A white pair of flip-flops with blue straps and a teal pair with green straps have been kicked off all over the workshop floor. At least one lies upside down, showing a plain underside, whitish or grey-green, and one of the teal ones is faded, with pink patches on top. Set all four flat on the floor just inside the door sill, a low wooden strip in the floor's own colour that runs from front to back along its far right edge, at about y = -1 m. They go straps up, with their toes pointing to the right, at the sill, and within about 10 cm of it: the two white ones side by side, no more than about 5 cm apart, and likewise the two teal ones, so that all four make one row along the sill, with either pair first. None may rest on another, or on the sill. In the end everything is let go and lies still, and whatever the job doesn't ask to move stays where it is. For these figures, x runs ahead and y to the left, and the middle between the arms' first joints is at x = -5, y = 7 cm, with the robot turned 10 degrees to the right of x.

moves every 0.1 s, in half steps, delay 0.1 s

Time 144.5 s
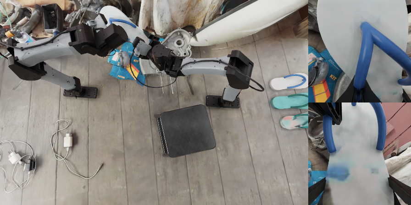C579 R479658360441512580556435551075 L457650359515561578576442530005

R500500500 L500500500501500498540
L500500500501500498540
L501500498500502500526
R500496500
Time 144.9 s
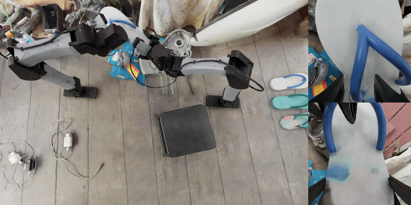C579 R479659360441513580556435552075 L457650360515560578576442530044

R500494500
R500494500
R500494500
R500494500
R518502515499496491490 L497484475
R535508531498492482490 L491468450
R533502525499492485490 L494468459
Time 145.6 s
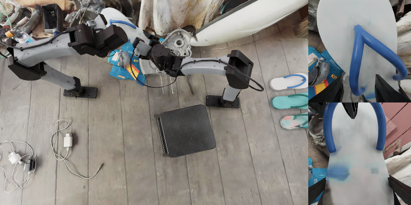C579 R479661361441516579553434553075 L456649357516561577578444529046

R553486514501486481490 L495466468502494490500
R572480502497480473490 L487468465500492494500
R563474496499482480490 L492474471502492494500
R569472494497482484490 L499480480501492492500
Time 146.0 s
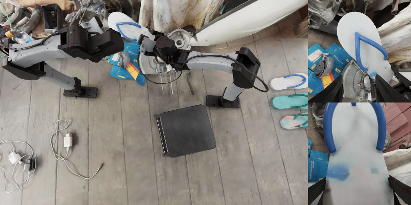C579 R487664366441529576540429558075 L454642349518561577578443527046

R575490483493480478490 L499492485501492498500
R578500480492480476490 L501494485500492500500
R579492477493482480490 L504500489500494500500
R582494469490482481490 L505504493499494502500
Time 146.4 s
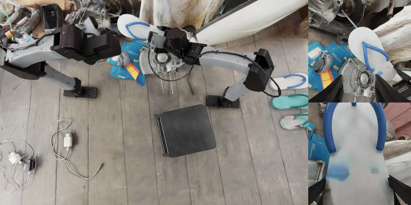C579 R499663367441541570528429565075 L454638345519560578575440528046

R586498466487482482490 L504504495501494503500
R584498465488486487490 L505506498
R583500461485486488490 L506510500
R580502458485488488490 L506512502500496504500
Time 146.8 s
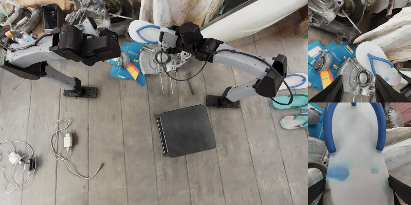C579 R514663364443554562517433573075 L453637344519560578574439528046

R581502456485490490490 L506512502500496506500
R582504454486494492490 L506514502500498506500
R580506453486496492490 L507514503
R580504453483500494490 L506514502500498506500
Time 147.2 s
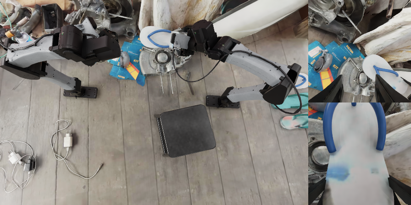C579 R527663358447563556512440579075 L453636344519560578574440529046

R579506455482502495490 L506514502500498506500
R576504456484506498490 L506514502500498506500
R576500456483512500490 L506514502500498506500
R578500457483518500490 L506514502500498506500
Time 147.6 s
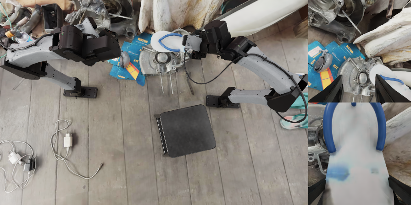C579 R541662352452571551513448584075 L453636344519560578574440529046

R576498463484522503490 L504514501500498506500
R575488471487530506490 L502510501
R578482474489538507490 L499504502
R560480484493532506490
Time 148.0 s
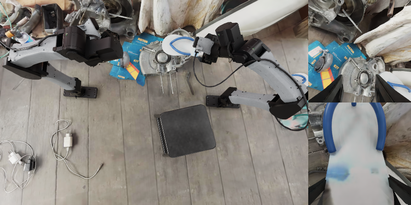C579 R554662346460578549523457587075 L454638344517560578575441529046

R560468495499538508490
R567462498503544508490
R578458497505552508490
R578454502509556510490
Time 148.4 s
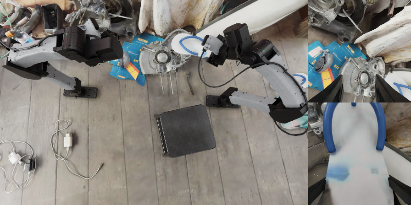C579 R564660344469580551539462584075 L454638344517560578576441529046

R577454506512558509490
R576456508512558509490
R577456510514558508490
R577454510518560509490
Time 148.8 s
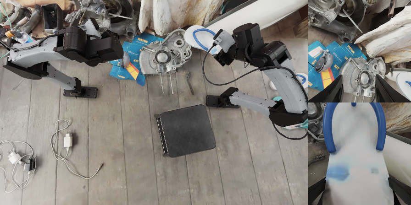C579 R574654344482578560561462569075 L454638344517560578576441529046

R576454509520558510490
R576454509522558510490
R576454508522558508490
R577454506522558508490
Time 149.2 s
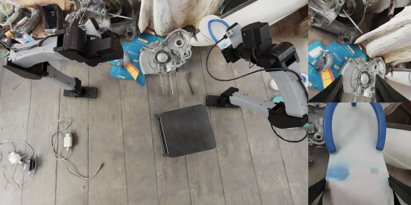C579 R584649345496573568579461547075 L454638344517560578576441529046

R577452506524558509490
R577452506527558508490
R576452503529556509490
R577452499529556507490
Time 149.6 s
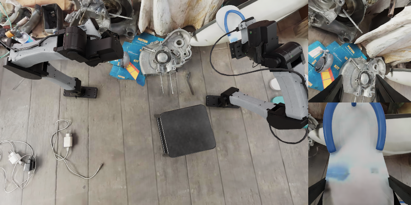C579 R593643347511567573590462521075 L454638344517560578576441529046

R578454497529556507490
R579454496532556506490
R578458493532556506490
R578458491533556504490
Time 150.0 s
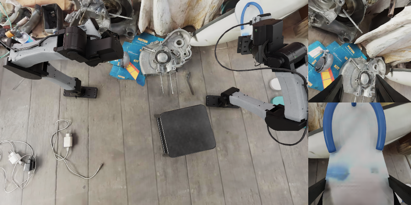C579 R602638347527560575594465493075 L454638344517560578576441529046

R579460489533556504490
R580462487533558502490
R581468484532558499490
R582476482531558497490
